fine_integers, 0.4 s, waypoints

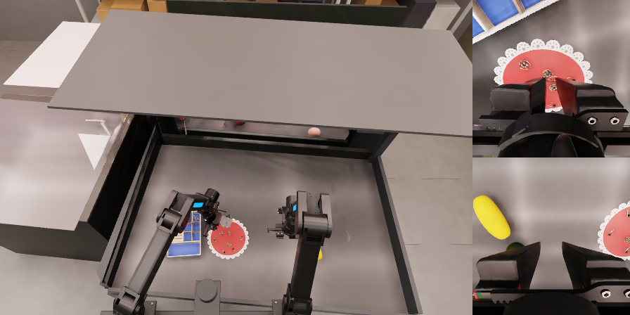R 298 -289 194, -2 0 -100, 1 100 0, 29. L 396 14 63, -8 -26 -96, 94 -33 1, 15. Camera -93 -47 1344, 57 -2 -82, -1 -100 2
29841,-28946,19447,-192,-31202,11,2942,39571,1374,6294,24076,17094,-3301,1473

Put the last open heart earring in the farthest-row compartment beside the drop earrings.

29835,-28934,19443,-182,-31197,-13,3050,45249,10771,5558,24834,17319,-1786,1078
